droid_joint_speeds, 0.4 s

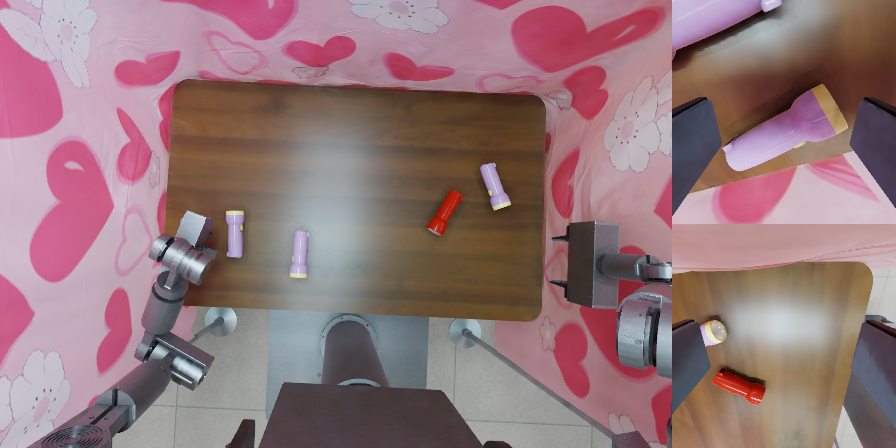R joints 22 108 49 114 84 44 6, 318 -416 204, 1 -2 -100, -100 1 -1, 82. L joints -95 -90 117 -117 3 124 83, 305 390 75, -2 10 -99, -95 31 5, 75. Camera 333 58 1068, 5 0 -100, 5 -100 0

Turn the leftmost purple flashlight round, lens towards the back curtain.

[0.00, 0.00, 0.00, 0.00, 0.00, 0.00, 0.00, 0.00, 0.04, 0.04, -0.01, -0.06, -0.01, 0.03, 0.75, 0.08]
